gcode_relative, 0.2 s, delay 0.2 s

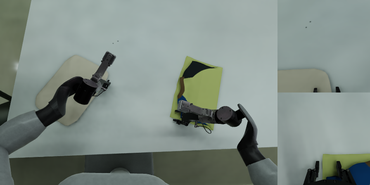R 320 -289 23, 21 52 -83, 95 -30 5, 40. L 511 73 31, 56 -17 -81, -48 -86 -15, 44. Camera 139 -12 873, 34 -10 -94, -4 -99 9

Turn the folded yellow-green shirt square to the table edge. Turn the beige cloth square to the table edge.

T1 G91 G1 X-0.4 Y0.0 Z-3.3 A0.0 B0.0 C0.0 S39.6
T2 G91 G1 X0.0 Y0.3 Z-3.9 A0.0 B0.0 C0.0 S43.3
